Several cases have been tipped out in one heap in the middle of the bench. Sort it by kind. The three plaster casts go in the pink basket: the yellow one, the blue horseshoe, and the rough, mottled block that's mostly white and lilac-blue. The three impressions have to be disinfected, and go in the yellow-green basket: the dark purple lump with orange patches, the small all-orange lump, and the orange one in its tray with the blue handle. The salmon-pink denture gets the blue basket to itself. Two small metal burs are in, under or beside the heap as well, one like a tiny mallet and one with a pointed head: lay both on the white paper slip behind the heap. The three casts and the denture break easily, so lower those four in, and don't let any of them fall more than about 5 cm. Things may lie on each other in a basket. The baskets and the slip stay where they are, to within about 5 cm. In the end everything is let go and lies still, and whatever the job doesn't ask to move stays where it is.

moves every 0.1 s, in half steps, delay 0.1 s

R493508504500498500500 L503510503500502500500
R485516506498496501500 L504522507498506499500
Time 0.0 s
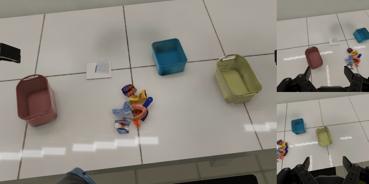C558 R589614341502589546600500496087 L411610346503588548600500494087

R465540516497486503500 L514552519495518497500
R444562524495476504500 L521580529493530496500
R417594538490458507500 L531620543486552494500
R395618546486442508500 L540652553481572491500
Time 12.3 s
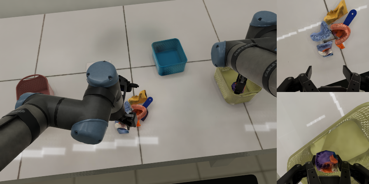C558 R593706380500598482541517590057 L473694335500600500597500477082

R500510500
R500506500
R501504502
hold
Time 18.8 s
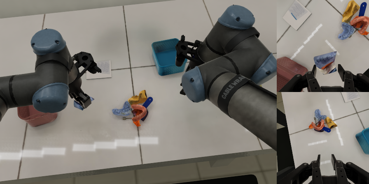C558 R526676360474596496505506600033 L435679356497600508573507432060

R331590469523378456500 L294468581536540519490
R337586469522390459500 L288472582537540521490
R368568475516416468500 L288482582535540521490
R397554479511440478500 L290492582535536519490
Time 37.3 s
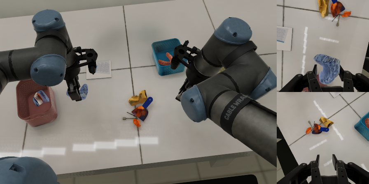C558 R524677353475597504554511583038 L432677361499600490533491406057

R331592408480606458500 L275478482469386507490
R343588413483594463500 L290502484473398506490
R354580418486580466500 L304524484476410505490
R385562437491558476500 L351568488483436505490
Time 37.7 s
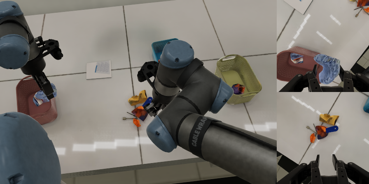C558 R505687343492600502584505554038 L406675359503598479571483432057

R412548452493540483500 L393606490488458503490
R444530470497524490500 L436632493492476502490
R466518483498514494500 L465646495496488501490
R481510491499506498500 L482630497498494501490
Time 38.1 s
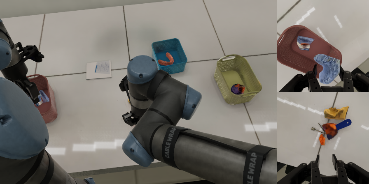C558 R495693337499600500592500539038 L393687359506597475582481446057

R491506496 L493608496
R496502499 L497582497
L499564496
L501542498
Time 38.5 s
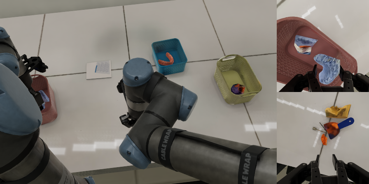C558 R494693337500600500592500538038 L392699358506597475582481447057

L501528498
L501516498
L501510498
L501506498
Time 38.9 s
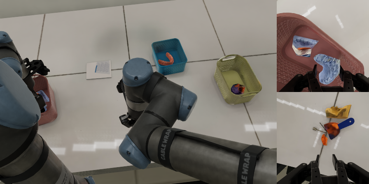C558 R494693337500600500592500538038 L392702358506597475582481447057

L501504498
L501504498
hold
hold
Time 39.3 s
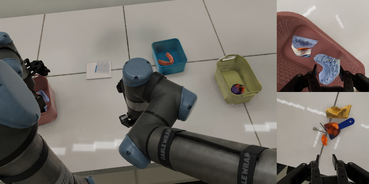C558 R494693337500600500592500539038 L392703358506597475582481447057

hold
hold
hold
R498508507 L500498500500500500514
R494514514 L498498501500500500511
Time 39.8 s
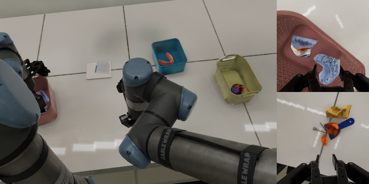C558 R494693337500600500592500539038 L392703358506597475582481447057

R487534527 L499490502500500500511
R482552538 L499484504500500500511
R483568536 L497462511500500500511
R485578529 L496440516
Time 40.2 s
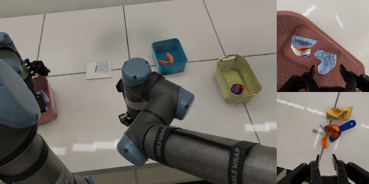C558 R492697340500600500592500539038 L392702358506597475582481447068

R491574519 L495408518507500502500
R495568512 L497380518513500503500
R499558504 L497374513531502508500
R501550502 L499376511547504512500
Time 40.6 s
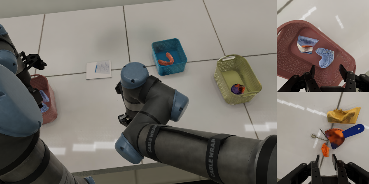C558 R491706343499600500592500539038 L392691360505597478583483446068

R502534499 L498398507547504512500
R502524499 L499420504540502510500
R502514499 L499448502527502507500
R502508499 L501468502518500503500
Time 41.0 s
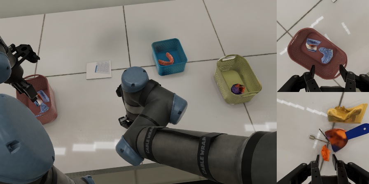C558 R491709343499600500592500539038 L391680361501600494582496443068

R502506499 L500484500509500502500
R501504498 L500492500
L500496500
hold
